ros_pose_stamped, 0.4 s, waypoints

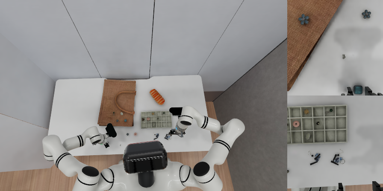R 213 -203 181, -11 0 -99, 0 -100 0, 59. L 198 268 25, 0 0 -100, -89 -46 0, 28. Camera 68 11 1303, 35 -1 -94, -4 -100 0
right_pose: {position: {x: 0.2131, y: -0.2033, z: 0.1812}, orientation: {x: 0.999, y: -0.002, z: -0.054, w: 0.001}}
right_gripper: {position: 0.0594}
left_pose: {position: {x: 0.1976, y: 0.2683, z: 0.0254}, orientation: {x: 0.855, y: -0.519, z: 0.000, w: 0.000}}
left_gripper: {position: 0.0281}

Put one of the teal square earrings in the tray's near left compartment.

right_pose: {position: {x: 0.2131, y: -0.2033, z: 0.1812}, orientation: {x: 0.999, y: -0.002, z: -0.053, w: 0.001}}
left_pose: {position: {x: 0.1961, y: 0.2672, z: 0.0131}, orientation: {x: 0.857, y: -0.516, z: -0.001, w: 0.001}}
left_gripper: {position: 0.0293}
